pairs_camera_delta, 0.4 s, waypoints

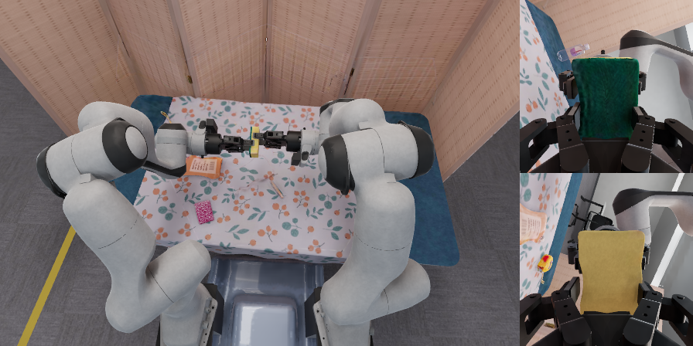R -12 -121 1092, -100 -7 2, -1 -19 -98, 62. L -32 -97 1084, 100 5 -4, -3 -19 -98, 53. Camera 1105, 0 -51 -86

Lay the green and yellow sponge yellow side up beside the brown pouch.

R: position x=+2 y=+2 z=-4 rotation rx=-0.3 ry=+0.1 rz=-0.7 grip=-33 | L: position x=-2 y=+0 z=+1 rotation rx=+0.1 ry=-0.3 rz=-0.1 grip=-23
